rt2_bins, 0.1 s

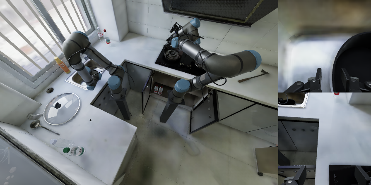R 418 -155 326, 28 61 -74, 94 -34 8, 87. L 221 755 -78, 26 43 -86, 92 -38 9, 40. Camera -562 7 977, 52 7 -85, 8 -100 -3

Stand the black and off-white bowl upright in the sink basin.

0 128 128 128 128 128 128 0 127 123 146 129 128 128 82
